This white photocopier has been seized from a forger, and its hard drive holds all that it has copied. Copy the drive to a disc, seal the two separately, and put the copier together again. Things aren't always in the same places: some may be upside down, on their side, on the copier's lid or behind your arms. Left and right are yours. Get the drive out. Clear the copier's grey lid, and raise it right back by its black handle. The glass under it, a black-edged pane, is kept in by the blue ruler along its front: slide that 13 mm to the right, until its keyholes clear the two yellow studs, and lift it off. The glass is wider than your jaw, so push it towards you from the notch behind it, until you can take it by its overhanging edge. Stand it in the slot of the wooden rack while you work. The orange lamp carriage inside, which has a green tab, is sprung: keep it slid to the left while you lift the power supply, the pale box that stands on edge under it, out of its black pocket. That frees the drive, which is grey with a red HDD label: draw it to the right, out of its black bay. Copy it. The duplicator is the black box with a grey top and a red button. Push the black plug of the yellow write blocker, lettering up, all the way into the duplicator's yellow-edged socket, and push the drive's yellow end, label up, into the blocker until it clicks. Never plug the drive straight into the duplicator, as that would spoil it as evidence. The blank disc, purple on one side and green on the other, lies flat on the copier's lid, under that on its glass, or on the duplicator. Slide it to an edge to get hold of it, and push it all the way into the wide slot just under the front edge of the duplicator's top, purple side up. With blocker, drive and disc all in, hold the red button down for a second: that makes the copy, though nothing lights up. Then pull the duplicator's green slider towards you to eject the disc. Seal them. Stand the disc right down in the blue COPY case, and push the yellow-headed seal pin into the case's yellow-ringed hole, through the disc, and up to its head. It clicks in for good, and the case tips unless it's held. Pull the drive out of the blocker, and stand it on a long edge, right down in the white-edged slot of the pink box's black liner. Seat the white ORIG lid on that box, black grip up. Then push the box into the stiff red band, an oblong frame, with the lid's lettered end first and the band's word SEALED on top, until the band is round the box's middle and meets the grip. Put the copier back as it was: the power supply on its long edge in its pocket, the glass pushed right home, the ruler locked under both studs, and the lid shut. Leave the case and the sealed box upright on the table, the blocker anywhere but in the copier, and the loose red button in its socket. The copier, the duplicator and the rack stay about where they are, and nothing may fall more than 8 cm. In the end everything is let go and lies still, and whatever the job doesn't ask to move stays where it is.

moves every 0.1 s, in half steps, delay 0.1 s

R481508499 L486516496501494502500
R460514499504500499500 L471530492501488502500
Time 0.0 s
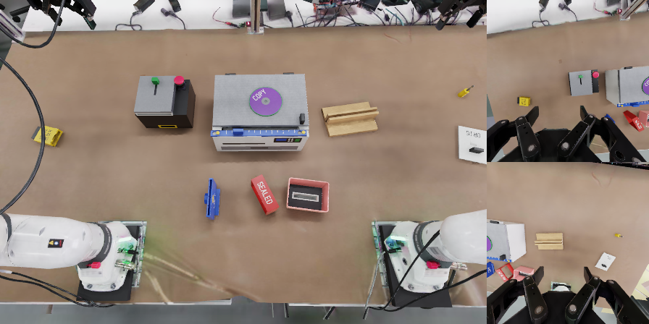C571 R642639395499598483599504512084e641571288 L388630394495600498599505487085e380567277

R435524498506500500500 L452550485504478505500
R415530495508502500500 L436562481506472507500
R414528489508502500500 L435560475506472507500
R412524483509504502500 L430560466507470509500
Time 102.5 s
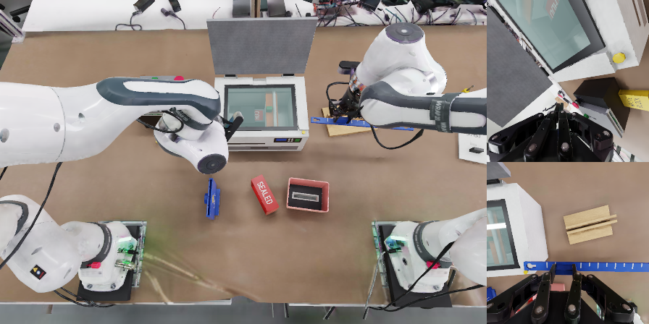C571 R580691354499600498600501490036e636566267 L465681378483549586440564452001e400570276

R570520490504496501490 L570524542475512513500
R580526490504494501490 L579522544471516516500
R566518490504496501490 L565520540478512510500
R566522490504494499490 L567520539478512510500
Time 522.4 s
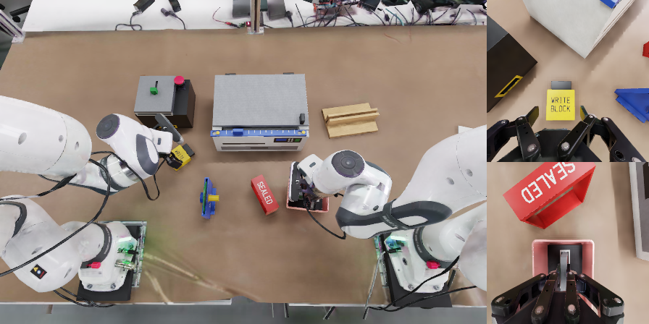C571 R551728298493600499514502599016e617570273 L430725338517597515564501423085e396569277

hold
hold
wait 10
R502478499
R504456499
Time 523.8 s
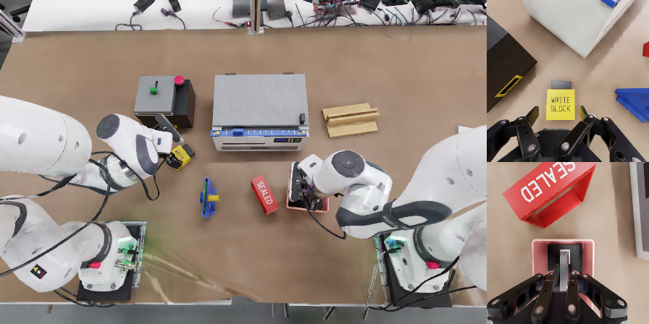C571 R552728298493600498514503599021e618570273 L430725338517597515564501423085e396569277

R506428500
R512404505
R522394512501498498520
R534396517499500498520
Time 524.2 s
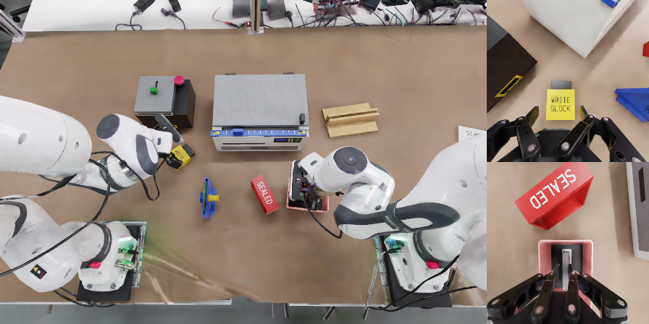C571 R551722297493600497514504599021e622568268 L430725338517597515564501423085e396569277

R556414528493500498519
R577432538489502497506
R575452537489502497500
R578464540491502496500
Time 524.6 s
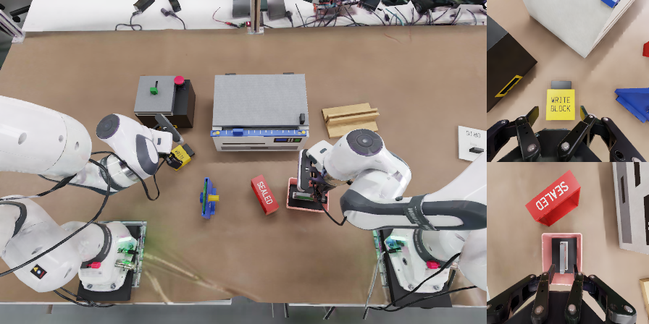C571 R557712301494600493514508599041e633566260 L430725338517597515564501423085e396569277

R578470540491502498500
R583470545491502498500
R568472535493502498500
R571472536493502498500
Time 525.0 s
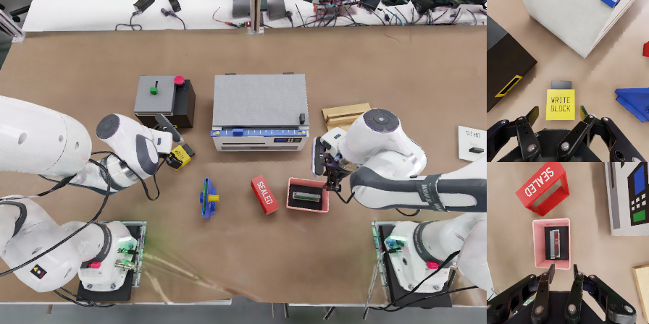C571 R568709308495599488515513598041e638565258 L430725338517597515564501423085e396569277

R576474539493500498500
R586476546493500498500
R574478539
R580478542
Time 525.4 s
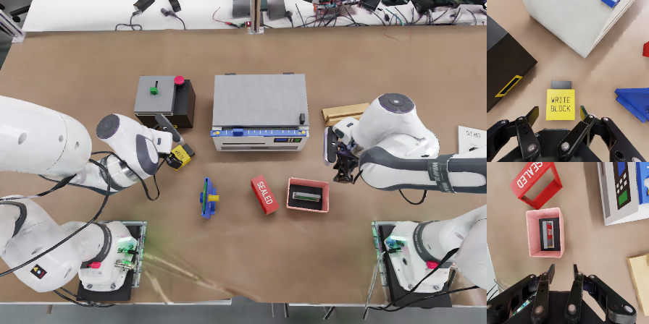C571 R577708314495598483517518597041e641565258 L430725338517597515564501423085e396569277

R585478542498498494500
R594478546498498494500
R579480538
R580480540499498496500
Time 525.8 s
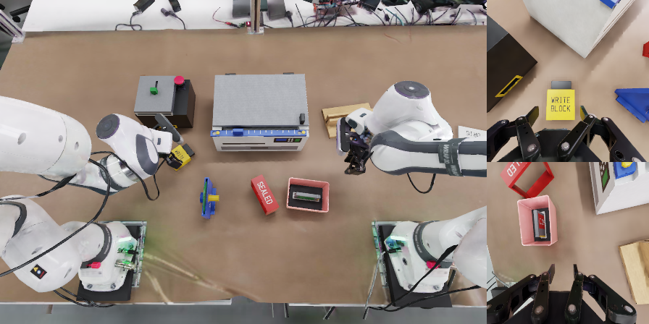C571 R587708320495598481518520596041e643565258 L430725338517597515564501423085e396569277

R584480540498496494500
R594480544496498495500
R578478540
R582480541e507500490
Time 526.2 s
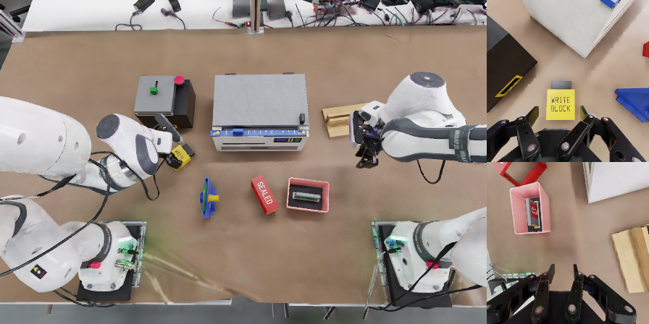C571 R598708325495598479518521596041e644565259 L430725338517597515564501423085e396569276

R587482542498498494500e504500493
R597484543498496492500
R581486537498496492500
R585488536498498492500
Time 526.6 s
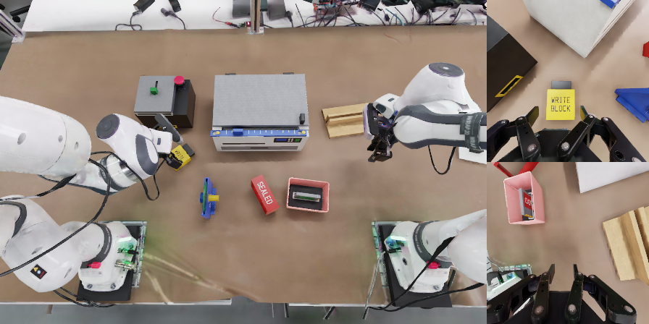C571 R608707330494597478518522596041e645565259 L430725338517597515564501423085e396569277

R590492537498498492500
R603494539497498490500
R588496533495498491500
R592498532495498491500
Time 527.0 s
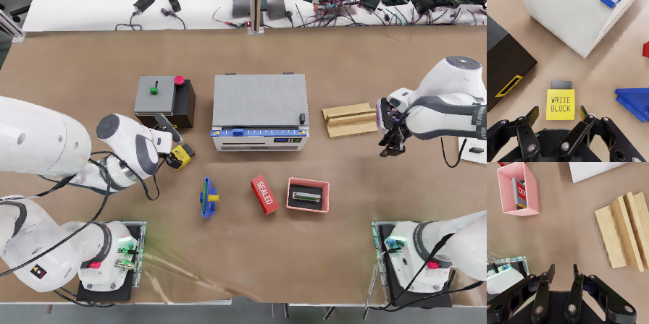C571 R619707334495598479518522596041e646565259 L430725338517597515564501423085e396569277

R597502533495498491500
R607504534495498491500
R594502529495498491500
R597504526495498491500
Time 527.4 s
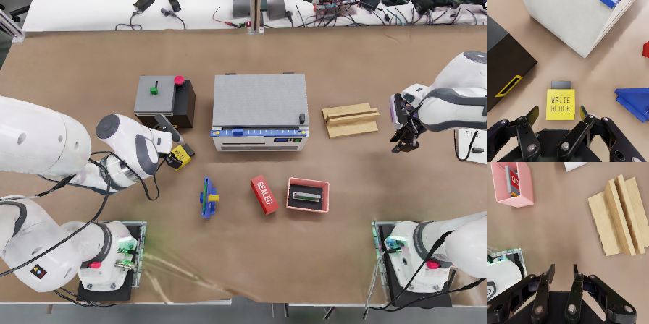C571 R630707338495598479519522596041e646566260 L430725338517597515564501423085e396569277

R602504523495498491500
R612504522495498491500
R597504518495498491500
R601504517495498491500
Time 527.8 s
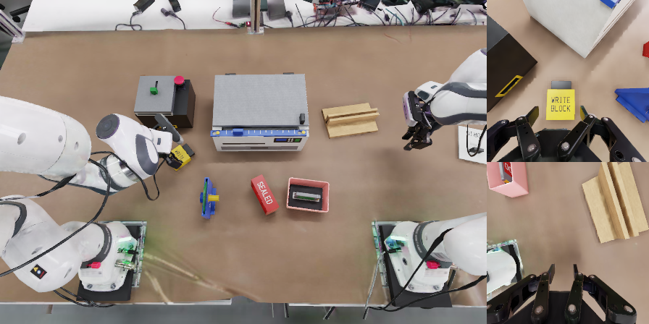C571 R641708340495598479519522596041e647566262 L430725338517597515564501423085e396569277

R604506516497498490500
R615508515497498490500
R599506513497498490500
R603508512499498490500
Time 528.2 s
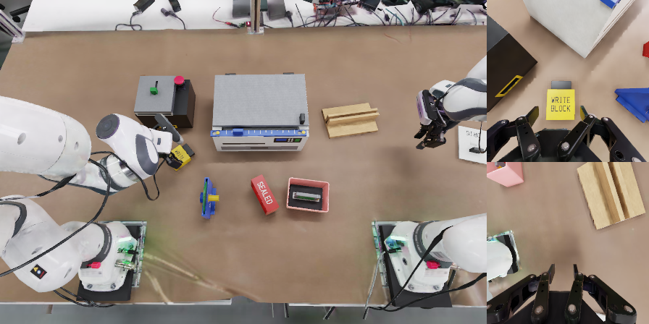C571 R653709341495598479520522596041e648566265 L430725338517597515564501423085e396569277

R607508509499498490500
R616510506499498490500
R601508505499498490500
R604510501499498490500
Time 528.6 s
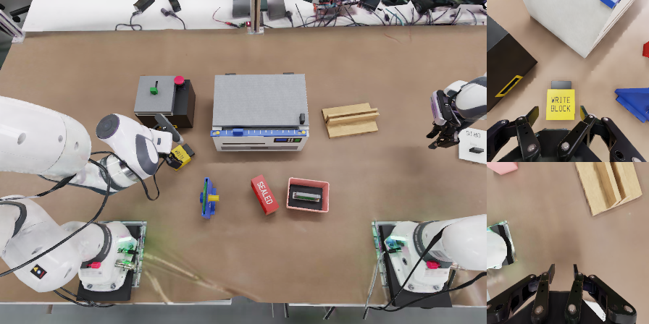C571 R664710342495598480521520596041e649566267 L430725338517597515564501423085e396569277

R608510500499498490500
R618512498500498492500
R603510498500498492500
R607510495499498490500
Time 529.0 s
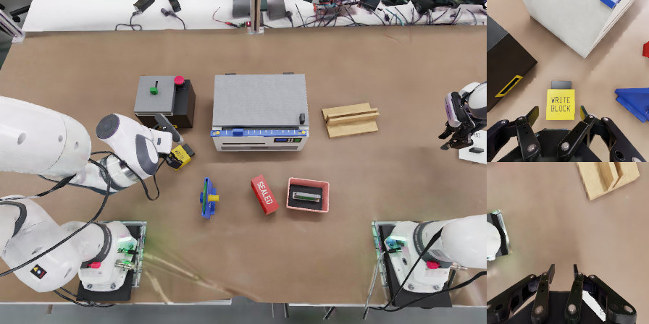C571 R676711341496598482521518596041e650567269 L430725338517597515564501423085e396569277

R608510492501498489500
R616512490502498491500
R599510490500498492500
R602512487500498492500
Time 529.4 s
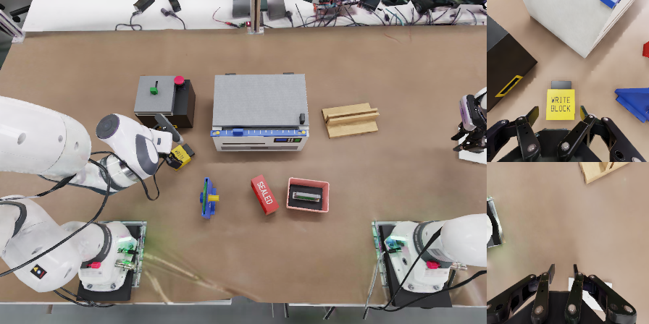C571 R688713340496599486522515596041e652567271 L430725338517597515564501423085e396569277

R605512489502500491500
R611514489504500493500
R616518490505502495500
R610518494505502496500
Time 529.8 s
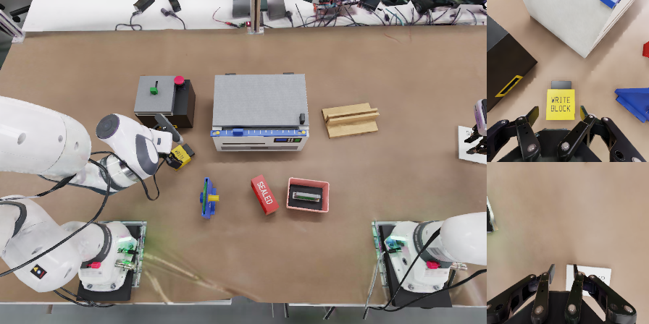C571 R701715338498599489522511597041e653568274 L430725338517597515564501423085e396569277

R599516497505502496500
R586516503505502495500
R573514506505502495500
R562512507
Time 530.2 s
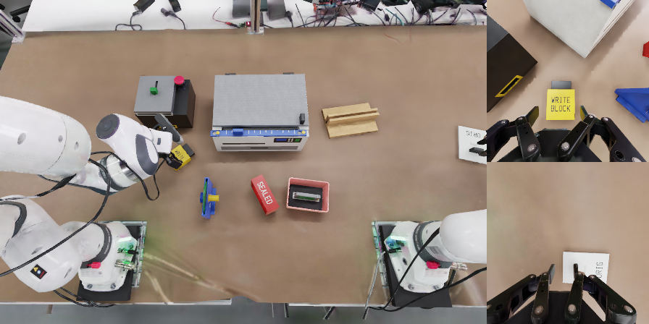C571 R713717338499600494523506597041e655569279 L430725338517597515564501423085e396569277

R554510507503502497500
R545506506
R540506507
R536506509501500498500
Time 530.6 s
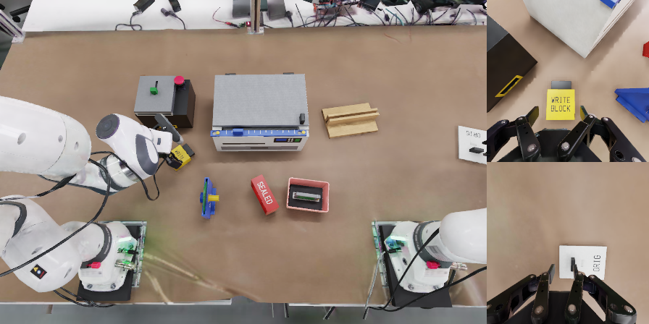C571 R718718338499600497524503597041e656571283 L430725338517597515564501423085e396569277

R535506513
R535506513501500498500
R536506510501500498500
R531504508
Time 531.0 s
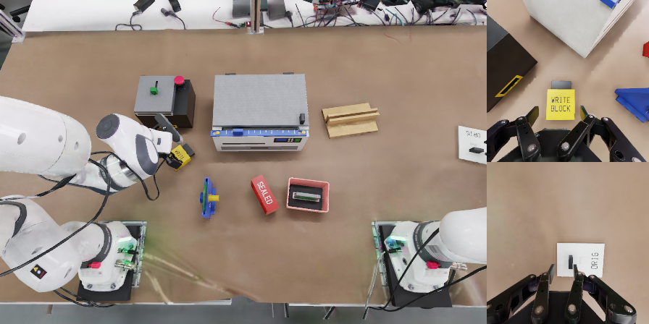C571 R720719339499600500524501597041e657572285 L430725338517597515564501423085e396569277

R526504505
R520502505
R518500505
R516500506
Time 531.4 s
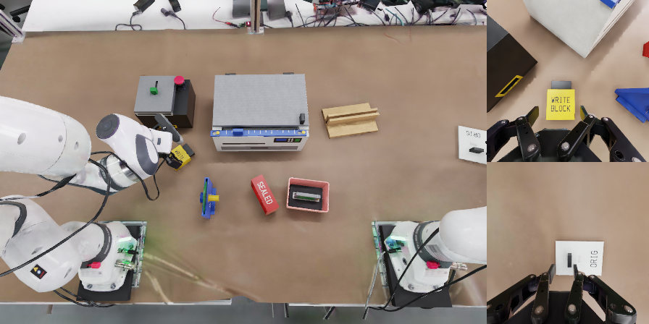C571 R722719339499600500524500597041e657572286 L430725338517597515564501423085e396569277

R518500505
R516500504
R511502503
R504502501
hold
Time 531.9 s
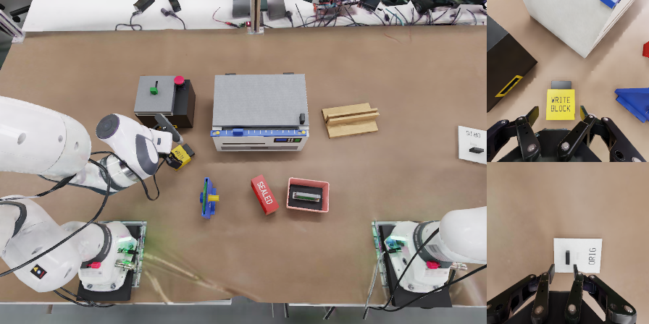C571 R724719340501600500524500597041e657573288 L430725338517597515564501423085e396569277

hold
R496498499
R496496499
R498496499
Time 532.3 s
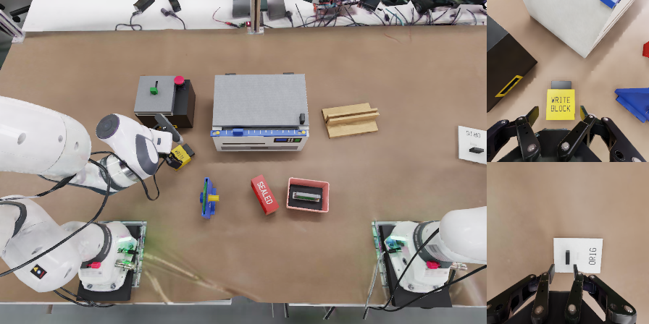C571 R724720340500600499524501597041e657573288 L430725338517597515564501423085e396569277

R498496499
R498496499
hold
R498496501
R498496501
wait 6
R495498504
R490498509
R487500514502502499500
R487500518
R488500516
